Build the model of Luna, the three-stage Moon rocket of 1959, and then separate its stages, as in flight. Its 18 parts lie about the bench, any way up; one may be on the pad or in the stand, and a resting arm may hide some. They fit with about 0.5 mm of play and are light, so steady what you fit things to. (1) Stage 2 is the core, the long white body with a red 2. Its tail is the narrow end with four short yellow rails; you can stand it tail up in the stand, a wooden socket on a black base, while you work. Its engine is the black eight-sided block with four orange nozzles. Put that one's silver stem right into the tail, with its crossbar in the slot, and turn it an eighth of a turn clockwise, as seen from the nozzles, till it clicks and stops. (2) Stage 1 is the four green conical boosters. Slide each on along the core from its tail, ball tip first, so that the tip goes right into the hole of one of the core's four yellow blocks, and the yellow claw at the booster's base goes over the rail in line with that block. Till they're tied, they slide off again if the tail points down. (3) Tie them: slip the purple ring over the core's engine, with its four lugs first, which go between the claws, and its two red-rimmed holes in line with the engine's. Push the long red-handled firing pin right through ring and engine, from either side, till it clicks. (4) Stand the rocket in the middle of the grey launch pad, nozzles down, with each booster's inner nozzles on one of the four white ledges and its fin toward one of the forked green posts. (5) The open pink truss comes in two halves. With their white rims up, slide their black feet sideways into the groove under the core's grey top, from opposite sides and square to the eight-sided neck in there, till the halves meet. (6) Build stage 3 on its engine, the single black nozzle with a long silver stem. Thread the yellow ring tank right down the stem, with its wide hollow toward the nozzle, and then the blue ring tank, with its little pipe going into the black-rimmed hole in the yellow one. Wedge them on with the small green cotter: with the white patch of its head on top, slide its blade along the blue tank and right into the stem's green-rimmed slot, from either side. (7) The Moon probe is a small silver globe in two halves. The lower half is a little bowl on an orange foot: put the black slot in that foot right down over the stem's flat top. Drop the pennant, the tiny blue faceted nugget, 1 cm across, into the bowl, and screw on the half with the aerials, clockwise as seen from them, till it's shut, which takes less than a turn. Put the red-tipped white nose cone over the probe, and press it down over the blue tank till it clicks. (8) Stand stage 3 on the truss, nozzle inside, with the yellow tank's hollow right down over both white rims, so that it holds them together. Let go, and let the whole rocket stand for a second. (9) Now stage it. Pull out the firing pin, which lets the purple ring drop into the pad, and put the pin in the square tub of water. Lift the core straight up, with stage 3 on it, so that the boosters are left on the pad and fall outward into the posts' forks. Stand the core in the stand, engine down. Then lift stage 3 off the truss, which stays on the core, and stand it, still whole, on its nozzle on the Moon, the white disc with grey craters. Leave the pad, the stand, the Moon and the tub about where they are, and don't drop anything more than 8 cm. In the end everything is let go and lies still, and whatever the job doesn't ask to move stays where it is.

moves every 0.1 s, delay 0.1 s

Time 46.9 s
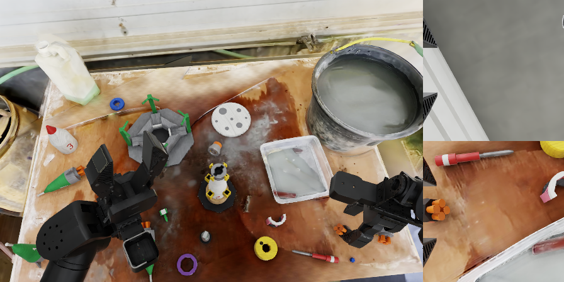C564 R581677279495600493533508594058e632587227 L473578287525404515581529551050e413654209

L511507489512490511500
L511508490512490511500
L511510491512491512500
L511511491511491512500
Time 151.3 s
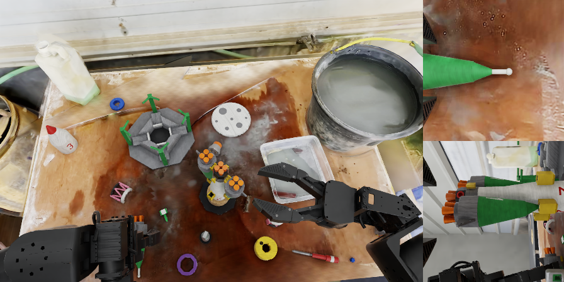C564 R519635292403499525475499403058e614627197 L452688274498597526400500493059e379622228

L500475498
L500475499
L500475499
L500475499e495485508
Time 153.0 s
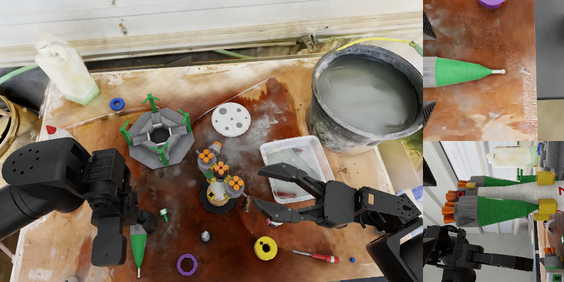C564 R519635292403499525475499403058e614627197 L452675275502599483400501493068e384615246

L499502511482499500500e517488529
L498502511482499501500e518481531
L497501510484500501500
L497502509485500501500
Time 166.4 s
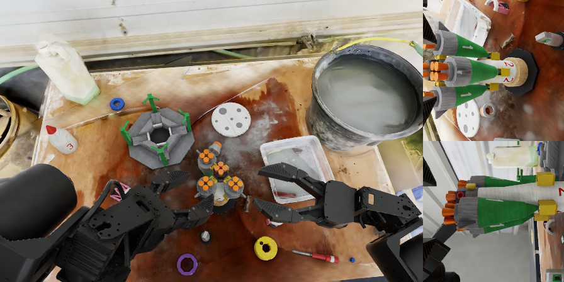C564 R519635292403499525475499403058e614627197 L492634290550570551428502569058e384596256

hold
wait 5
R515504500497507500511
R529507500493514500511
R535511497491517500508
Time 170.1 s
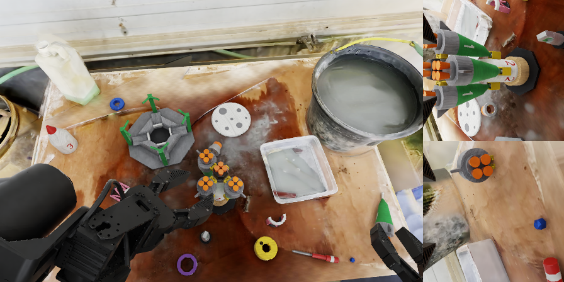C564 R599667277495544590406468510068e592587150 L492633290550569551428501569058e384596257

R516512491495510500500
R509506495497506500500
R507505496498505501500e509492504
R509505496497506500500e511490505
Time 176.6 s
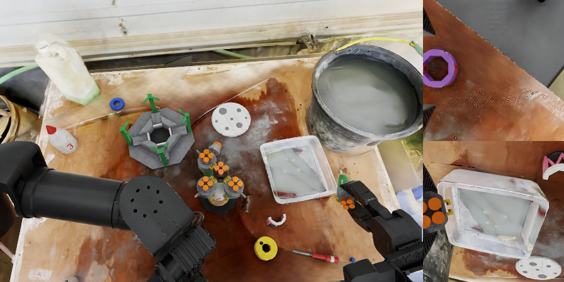C564 R576659296487568572471428563042e607604165 L483681258500600500432500573075e411604274

R472487513495499513490 L500500499
R474485513497499511490e506523520
R474485513496498510490e506526525
R471484515494497511490 Le500489503
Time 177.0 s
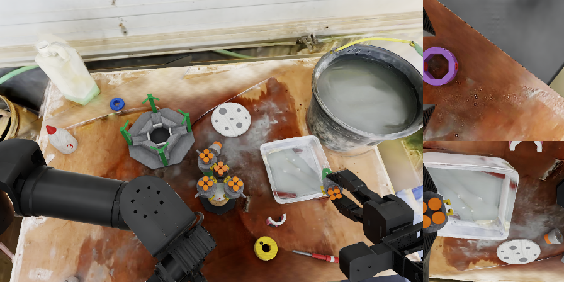C564 R566655300476571566482430569042e611611174 L483681258500600501432499573075e411603274

R472483515496497509490 Le501489503
R472484515495496508490
R468485514492494509490
R472484515494495508490e511516546
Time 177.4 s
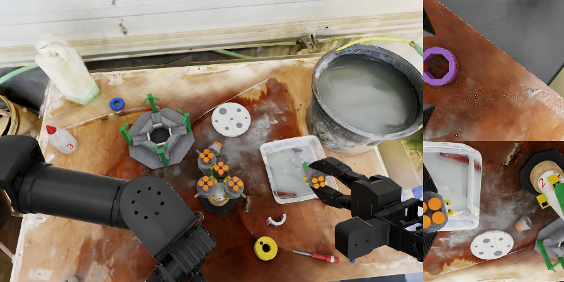C564 R554650304463574557488436576042e616618189 L483681258500600501432499573075e411601275

R473484515493494506490e509512550
R469484516491492507490
R474484516494493505490
R476485515492492502490
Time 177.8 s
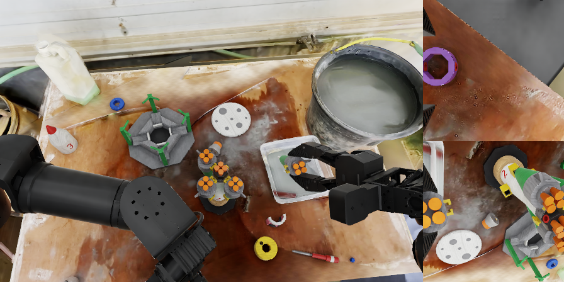C564 R542645309451576543487445583042e621620210 L483681258500600501432499573075e411600275

R472485515489490502490
R482486515494493501490 Le500494501
R483486515493492499490 Le500494501
R476486514488489498490
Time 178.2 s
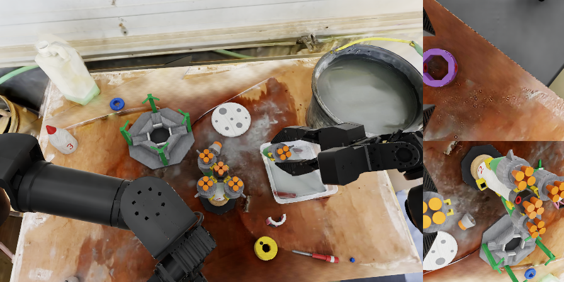C564 R532641313445580525478457587042e623614232 L483681258500600500432500573075e411600276

R478482519488488496490
R477481518487487496490
R478483516488488495490
R481484513488489495490
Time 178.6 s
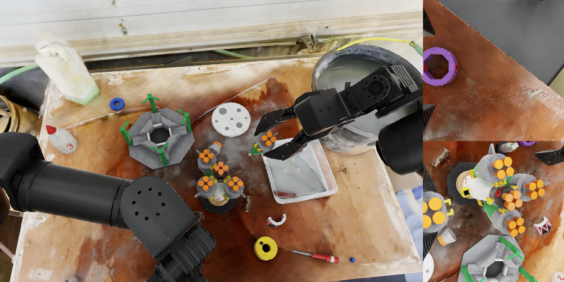C564 R525637317449586499460478589042e614611256 L483681258500600501432499573075e411599276

R483488507487490495490e473479543
R485491504486491495490e476474538
R486500496492494496490
R484506491498497499490
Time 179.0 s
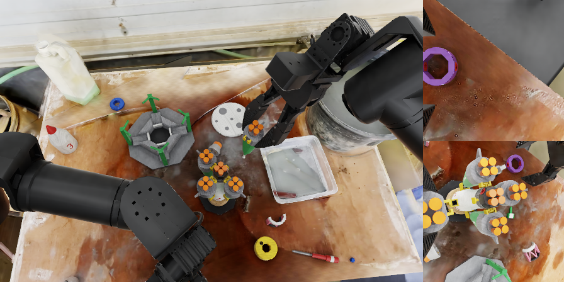C564 R519634318458587476447498585042e603606271 L483681258500600501432499573075e411599276

R486509488
R489509489e505489500
R491507491e507485500
R497505494
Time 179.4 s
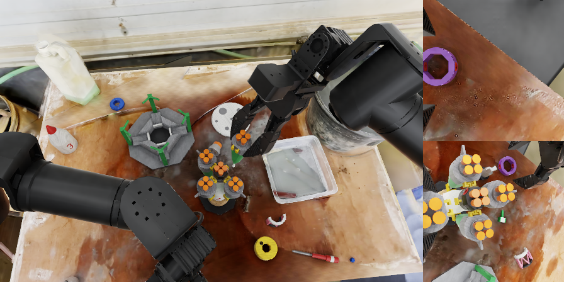C564 R513637314458587474446499584042e602604273 L483681258500600501432499573075e411599276

R495503495
R495503494e503490501
R495504494e504488501
R498503496
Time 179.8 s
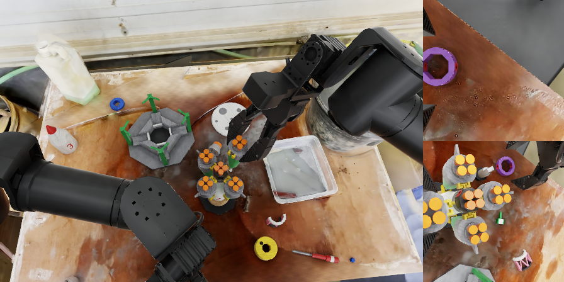C564 R512639312458587474446499584042e604601273 L483681258500600501432499573075e411599276

R496503496
R497501497
R498500498e501493501
R499500498e501493501
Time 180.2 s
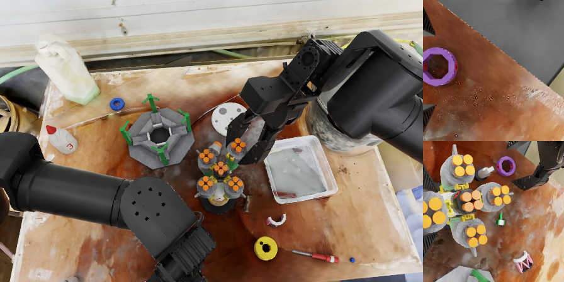C564 R511640311459587474446499584042e604600273 L483681258500600501432499573075e411599276

hold
hold
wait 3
R499502498499502500490
R498504497499504501490
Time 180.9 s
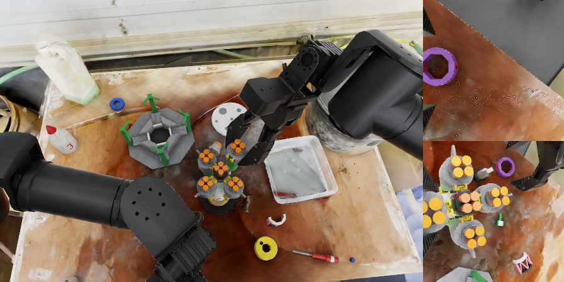C564 R511640310458587474446499584042e605599273 L483681258500600501432499573075e411599276

R498505496499504501490
R499505496499503501490
R499504497
R500504499e503495499
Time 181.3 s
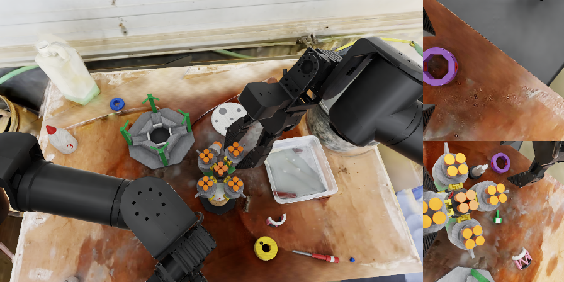C564 R510642309456586475450499587042e606599272 L483681258500600501432499573075e411599276

R500504499e503494499
R501504500
R501502500
hold
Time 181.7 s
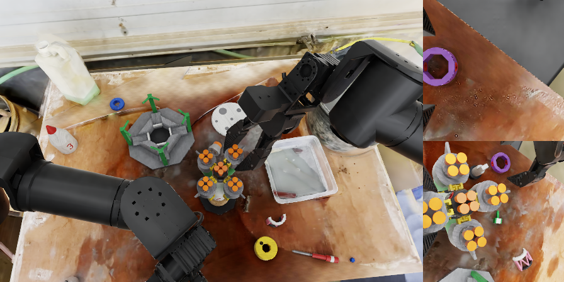C564 R510643309456586475450499587042e607598271 L483681258500600501432499573075e411599276

hold
hold
hold
R500504500
R500508500
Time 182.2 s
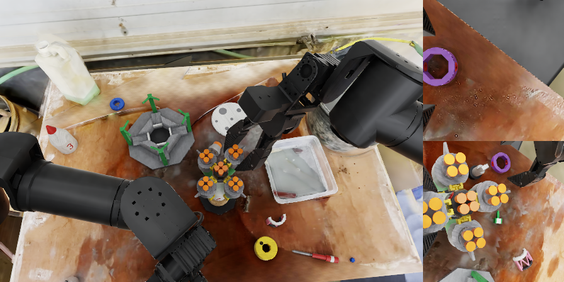C564 R510643309456586475450499587042e607598271 L483681258500600501432499573075e411599276

R500506500
R501506500
R501507501
R501507501
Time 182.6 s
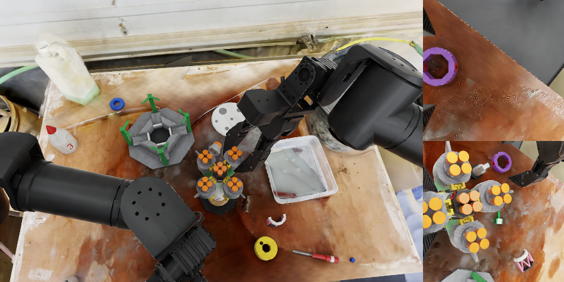C564 R509645309456586475450499587042e607599271 L483681258500600501432499573075e411599276

R500508500
R500511499
R501511499
R501509498
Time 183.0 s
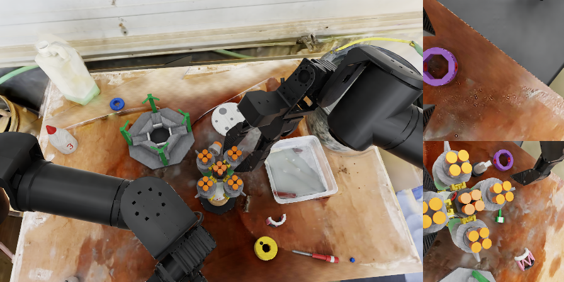C564 R509647309456586476450499587042e607599271 L483681258500600501432499573075e411599276

hold
hold
hold
hold
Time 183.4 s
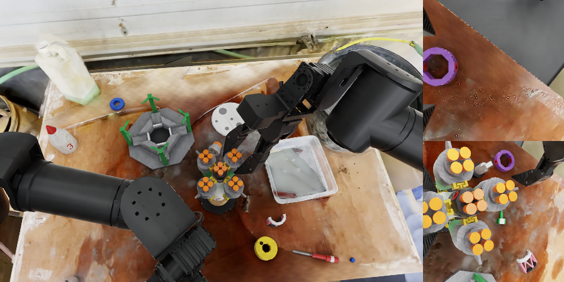C564 R510648309456586475450499587042e607600270 L483681258500600501432499573075e411599276

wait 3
R500502500
R500504500
R500503500501500500518
R500501500501500500518
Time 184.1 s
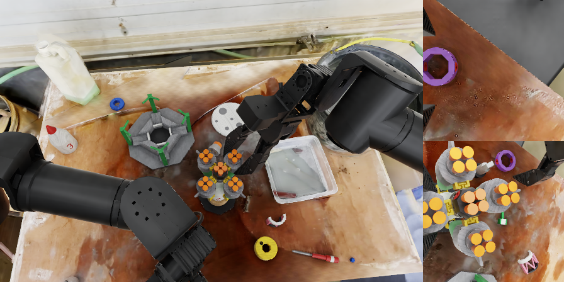C564 R510649309456586475450499587042e607600270 L483681258500600501432499573075e411599276

R500500500500500500516
R500499501500500500507
hold
hold
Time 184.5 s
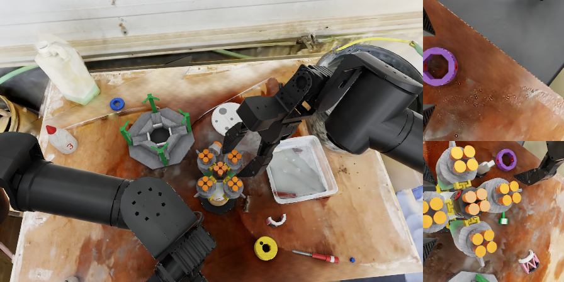C564 R510650309456586476450499587058e607600270 L483681258500600501432499573075e411599276

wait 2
R503489501
R506478503
R508471506
R509471506
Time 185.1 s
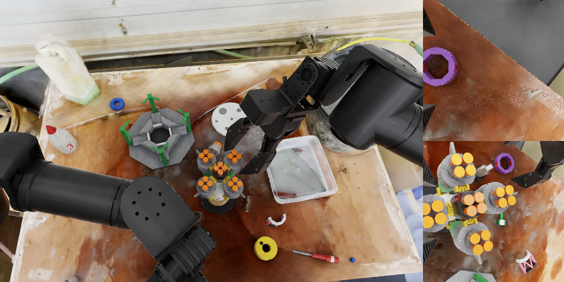C564 R511644309456586475450500586058e607598271 L483681258500600501432499573075e411599276

R509472506
R509472506
R505483504
R502493503
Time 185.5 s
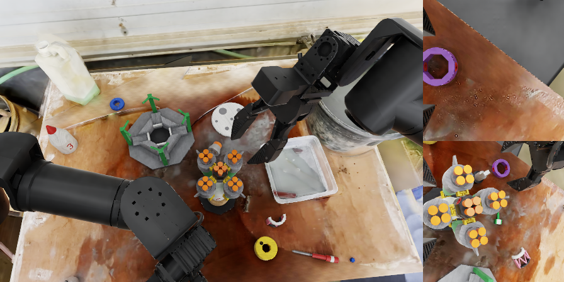C564 R514634311456586475450499586058e608594271 L483681258500600501432499573075e411599276

hold
hold
L501508499
L501514498
L501516496
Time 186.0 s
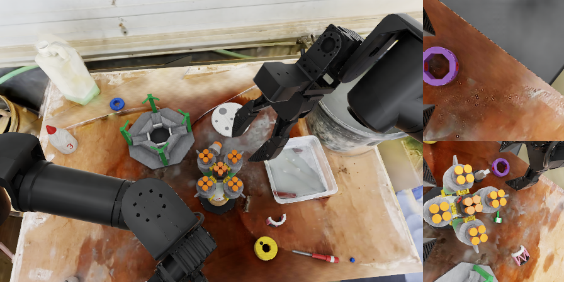C564 R514633311456586476450499587058e608594271 L483682258500600501432499573075e412600276

L500510497
L500508498
L500508499
L500509498
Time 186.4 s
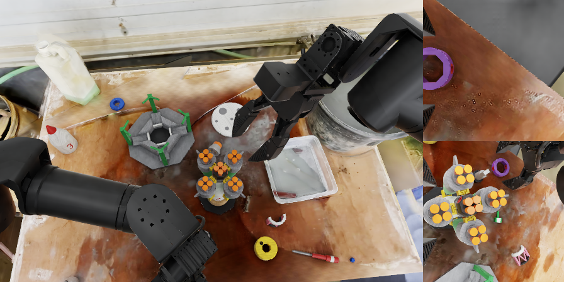C564 R514633311456586476450499587058e608594271 L483686258500600501432499573075e412602275

L500508498
L499508499
L499506499
L499505499
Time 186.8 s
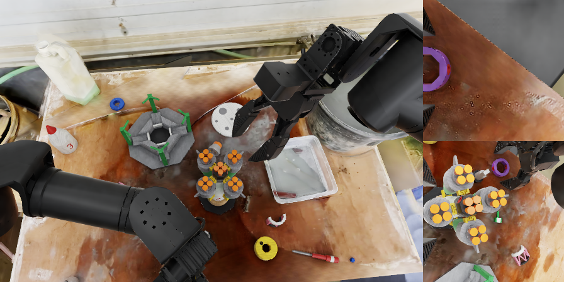C564 R514633311456586476450499587058e608594271 L483689257500600501432499573075e413604275

L500505499
L500503499499500500460
L500502499499500500460
L499501499499500500460
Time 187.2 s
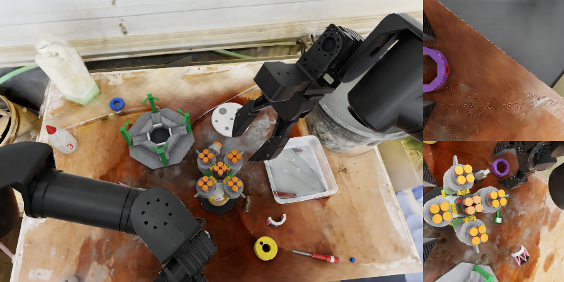C564 R514633311456586476450499587058e608594271 L484690257500600501432499573058e413605275

L499500499500500500460
L499501499500500500460
L499501500500500500460
L499501500500500500460
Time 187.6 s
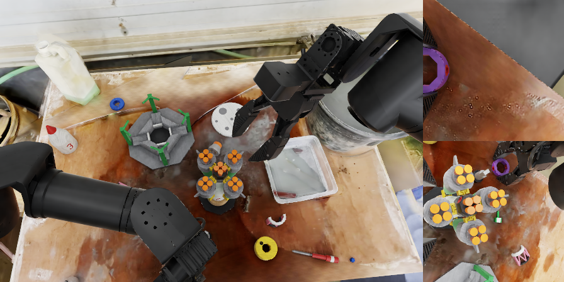C564 R514633311456586476450499587058e608594271 L484690257500600500432500573049e413605275

hold
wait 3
R511505491498500504483 L499491500
R521510482495500508483 L499483500
R526514479494501508487 L501478502
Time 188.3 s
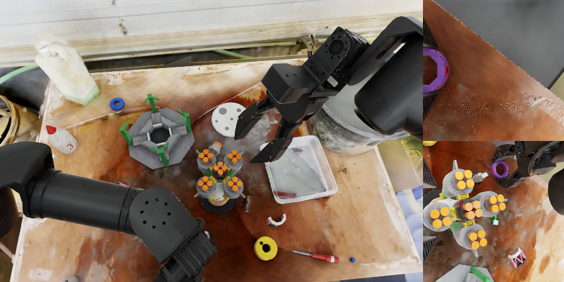C564 R517633309452584474450499586050e611594268 L483689256500600500432500573049e412604274

R524515478494502508494 L489482500498503497490
R524516476494503508500 L477486498496505496490
R523517477495503508500 L473488499496505496490
R522517477495504508500 L472488499495505495490
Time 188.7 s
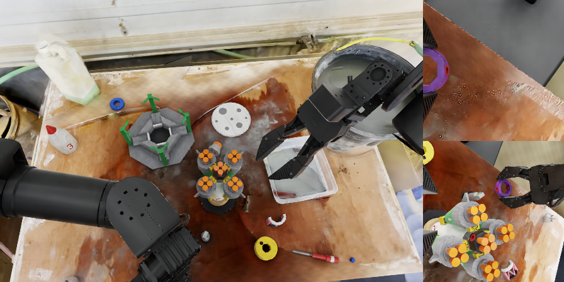C564 R527638301442575469452500588041e622593253 L477683255503600495436506576049e404599272

R522518476495506508500 L468487500495505494490
R522519475495506507500 L467487501495505494490
R515514482496503504500 L481491501497503497490
R514514483497504504500 L481489504496500497490
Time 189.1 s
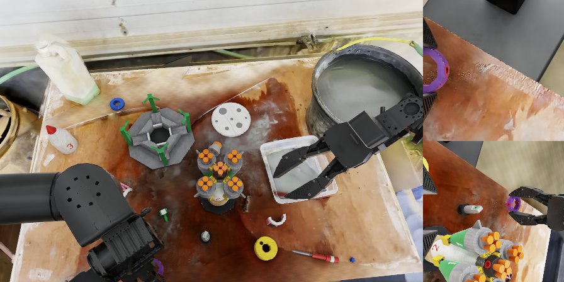C564 R535644293432566469458500591041e629587240 L464678254510599487442517580049e390595263

R516515481497506506500 L474485503493499496490e477496479
R523520476495508506500 L469482507493498496490e476495476
R515514484497505504500 L483489503495499497490
R516515483497506504500 L485487507495495499490
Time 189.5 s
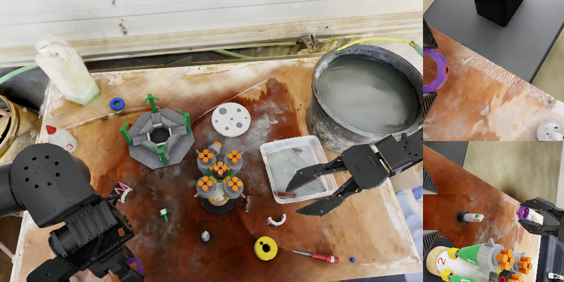C564 R542648286424559473466500594041e632581232 L454673254515596478443527578049e383593255

R518516481498508506500 L481481507492492499490
R524521477496509505500 L478479512492491499490
R523521477496509505500 L484481511493491501490
R523522477497510506500 L488482512494489503490
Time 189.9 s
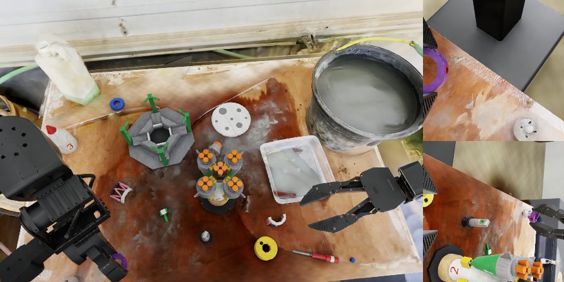C564 R549654280417552480476499597041e632576227 L447666255520593468436537568049e379590251

R523522478497510505500 L489484512495489503490
R524523478497510504500 L492486512496489503490
R524523478498511504500 L494486511496489504490
R524523478498510503500 L496487511497489505490
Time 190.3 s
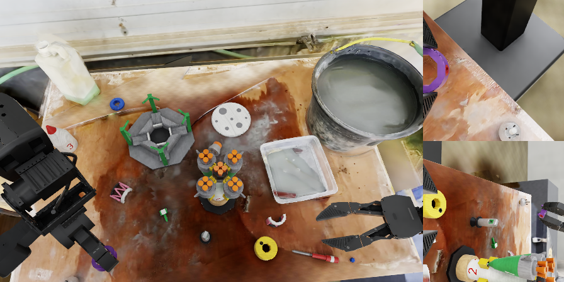C564 R559661273411545492491500600041e633575224 L443659259522591463425539553049e379584251

R523523478498510503500 L498488511497489505490
R522523479499511504500 L499487510497489505490
R522523478499510503500 L500488510497489505490
R522525478499509502500 L501489510498489505490
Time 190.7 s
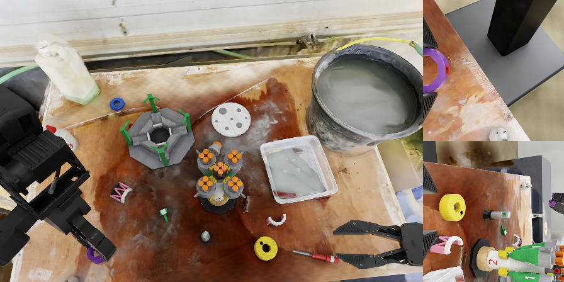C564 R569669267408540507507499600041e633580224 L442654262522590462415537538049e379578251

R522525479499510502500 L502490511498489506490
R521525479499509502500 L502490510498489505490
R511516485499504501500 L504488511499487506490
R502507492 L506486513498484507490
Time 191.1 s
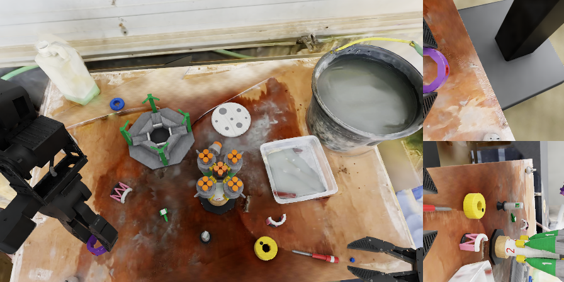C564 R578677261409537519520499598041e632588225 L443650266522590462408532521049e379574251

R499501498 L508486513498483508490
R499501498 L508488512499484508490
R498501498 L510487511499484508490
R498500498 L511487512499483508490
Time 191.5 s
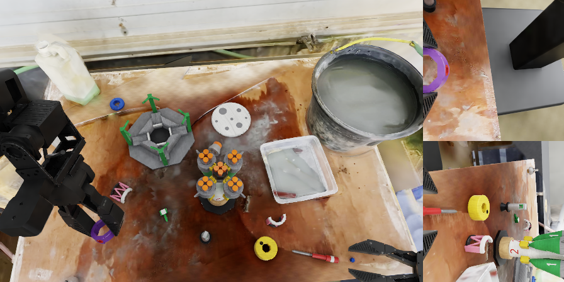C564 R578678260409537519520499598041e632590225 L446645271522591464403522496049e380569249

L512488512500484508490
L513489511500484508490
L514489510500484507490
L514489511501484507490
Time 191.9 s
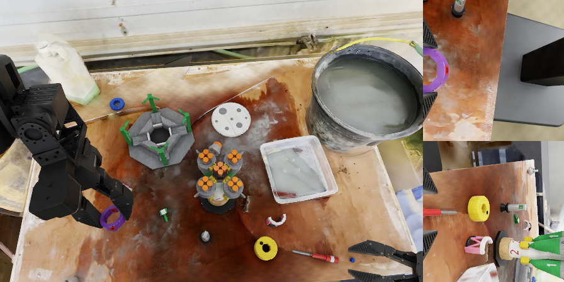C564 R578679260409537519520500598041e632590225 L451641276520592468405511471048e381563249

L515490511501483507490
L517490511501483507490
L517491511502484507490
L518491511502484507490e511487506
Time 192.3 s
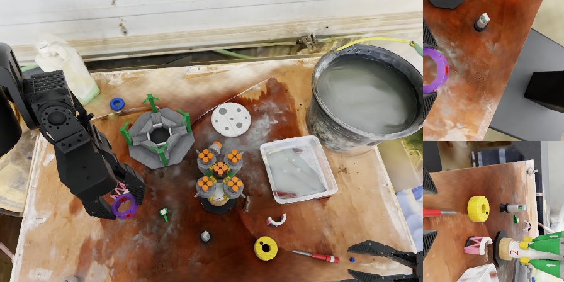C564 R578678259409537519520500598041e632590225 L457637281519594473415502447048e384558250

L519491510502484507490e512488507
L521492510502484506490
L522493510503484506490
L522492511503483507490
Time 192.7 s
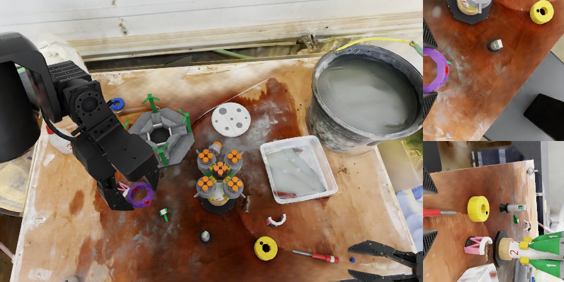C564 R578678259409537519520500598041e632590225 L465635286516596479432495427048e389552253

L523492511503483507490
L523493512504484506490
L524494512505484506490e527488512
L525494512504483506490e530490514
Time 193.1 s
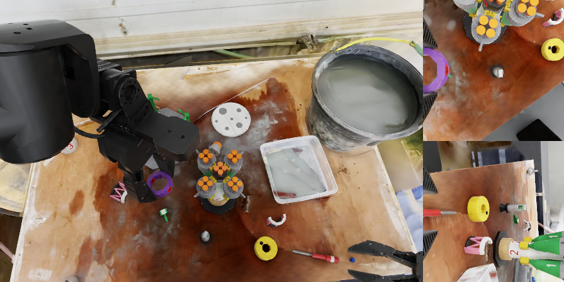C564 R578678259409537519520500598041e632590225 L474633291511598486453493412048e400544257

L528495510504484505490
L529496512505484505490
L528496511504485505490
L524497509504487504490
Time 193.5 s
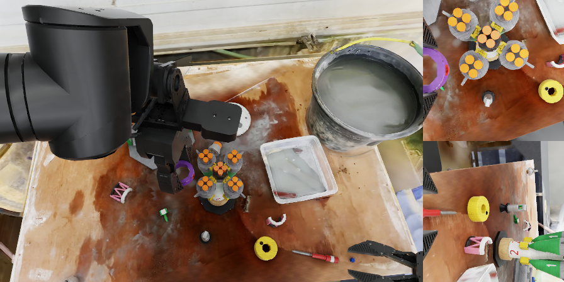C564 R578678259409537519520500598041e632590225 L484631296506600493477495403048e413540263

L520498508503490503490
L512498504502495501490e513506508
L510499503502496501490e509507508
L511499502501495501490
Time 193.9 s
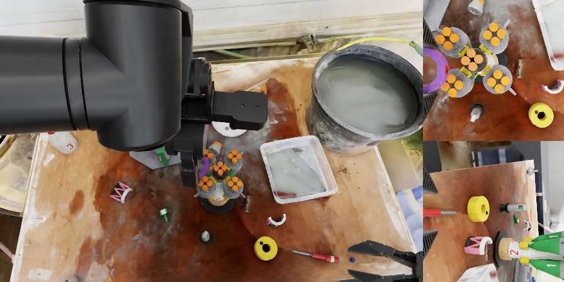C564 R578678259409537519520500598041e632590225 L490631299502600498490498400048e423540267

L512499502501496501490
L509499503501497501490
L508500501501497501490
L508500501501497501490
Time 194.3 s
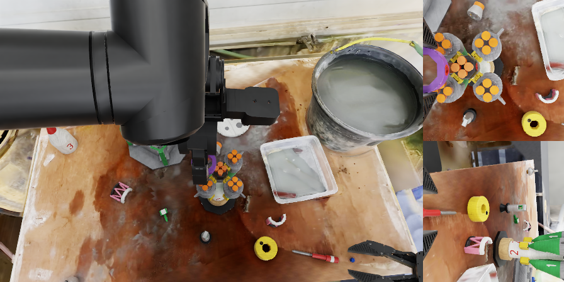C564 R578678259409537519520500598041e632590225 L494631300501600499496499400048e427541269

L508499501501497501490
L508499502501497501490
L505499501
L502500500
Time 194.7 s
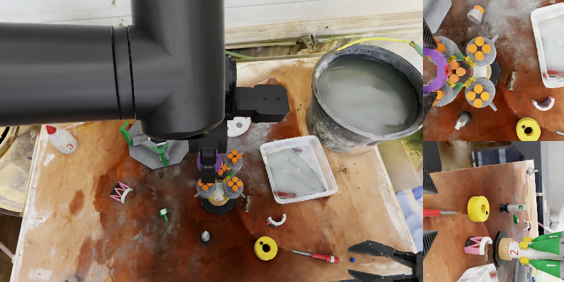C564 R578678259409537519520500598041e632590225 L496631301500600500501500400048e431541270

hold
hold
L507503498500501501490
L511506498
L512506497500502501490
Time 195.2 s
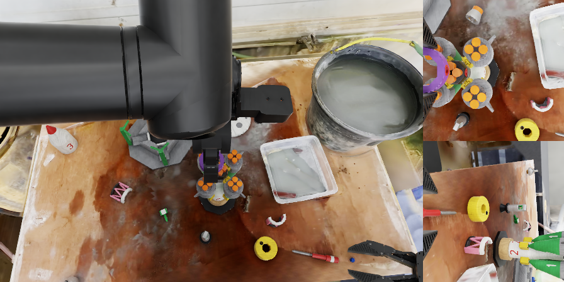C564 R578678259409537519520500598041e632590225 L498631301499600500500500400048e433542270

L507503499
L505503499
L506503499500501500490
L504504499
